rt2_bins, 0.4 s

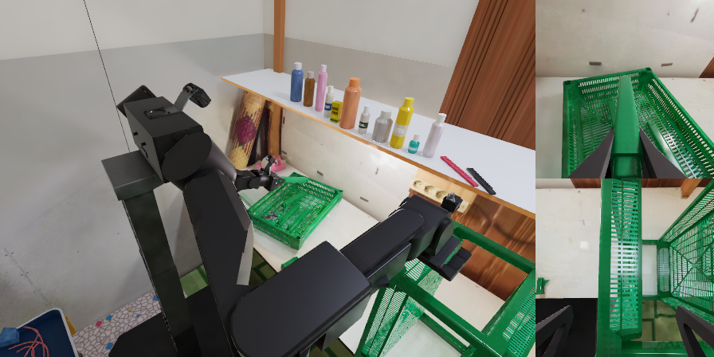R 320 -564 434, 49 0 -87, 0 -100 0, 99. L 461 78 210, 93 -9 -35, -7 -100 6, 20. Camera -181 -690 900, 49 66 -56, 80 -59 0

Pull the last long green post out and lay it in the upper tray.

0 125 128 129 128 128 128 1 141 152 91 136 136 165 255
